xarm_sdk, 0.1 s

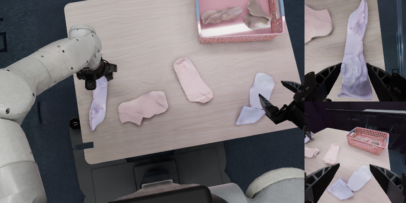R 246 -401 149, 74 31 -60, 37 -93 -1, 80. L 410 137 32, -14 2 -99, 16 99 0, 58. Camera 139 -5 1077, 15 -3 -99, -17 -99 0
right.set_servo_cartesian([246.0, -401.0, 148.8, -178.7, -53.0, 20.9])
right.set_gripper_position(850)
left.set_servo_cartesian([410.2, 136.9, 31.5, 180.0, -8.0, 170.9])
left.set_gripper_position(619)

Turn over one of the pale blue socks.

left.set_servo_cartesian([412.1, 136.4, 33.6, 180.0, -7.8, 171.0])
left.set_gripper_position(187)
